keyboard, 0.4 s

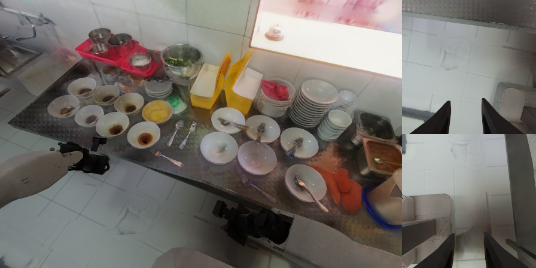R 88 726 160, -47 85 23, 44 -1 90, 31. L -390 732 371, 6 96 29, 98 -1 -18, 31. Base. Head 21 53. Camera 833, 1 80 60, 100 -1 0

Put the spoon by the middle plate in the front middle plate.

B 19 -4 -1.2
